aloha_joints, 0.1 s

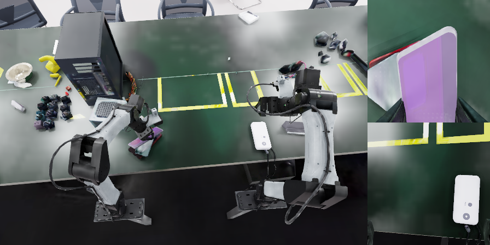R joints -12 76 92 -79 -17 -8, 286 -322 302, 50 19 -84, 5 -98 -19, 98. L joints -16 101 71 -52 15 44, 321 174 84, 6 -29 -96, -88 -47 8, 44. Camera -127 23 946, 50 -2 -86, -7 -100 -2
[-0.276, 1.758, 1.245, -0.914, 0.260, 0.772, 0.45, -0.210, 1.320, 1.610, -1.372, -0.294, -0.136, 1.00]

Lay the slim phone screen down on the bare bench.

[-0.302, 1.776, 1.481, -0.975, 0.513, 0.553, 0.00, -0.167, 1.328, 1.477, -1.247, -0.564, -0.034, 1.00]
